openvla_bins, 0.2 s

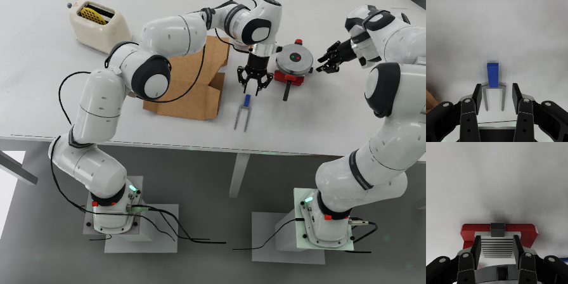R 436 -314 1311, -52 20 83, -28 88 -39, 45. L 149 -199 1271, -12 74 66, 97 24 -9, 44. Camera 1129, 1 -41 -91

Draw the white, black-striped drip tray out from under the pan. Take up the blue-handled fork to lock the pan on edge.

128 128 128 128 128 128 129 128 128 128 128 128 128 132
